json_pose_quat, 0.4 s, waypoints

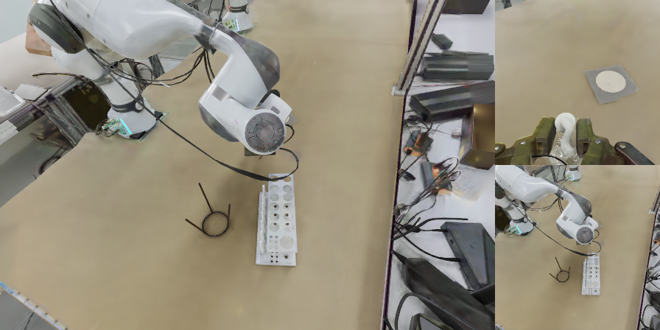R 566 -9 129, -39 66 -64, 86 51 -1, 23. Camera 841 -532 641, -35 56 -75, 90 41 -12
{"arm": {"position": [0.566, -0.009, 0.129], "rotation": [0.370, -0.451, -0.786, -0.207], "gripper": 0.023}}

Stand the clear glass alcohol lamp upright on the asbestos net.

{"arm": {"position": [0.564, 0.145, 0.130], "rotation": [0.368, -0.451, -0.786, -0.207], "gripper": 0.000}}
